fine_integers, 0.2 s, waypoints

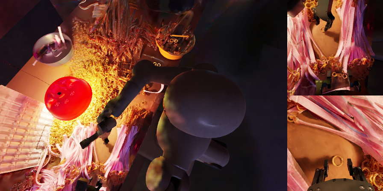R 384 234 42, 18 36 -92, 90 -44 1, 41. L 277 417 183, 14 -56 -82, -97 -25 0, 35. Camera 123 155 1014, 15 -31 -94, -90 -44 0
38380,23400,4218,-24450,-15278,-5175,4135,27734,41704,18347,21270,-16425,6703,3528

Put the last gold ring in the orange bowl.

38365,23307,1335,-24472,-15275,-5141,4200,27789,41665,18422,21298,-16435,6712,3612
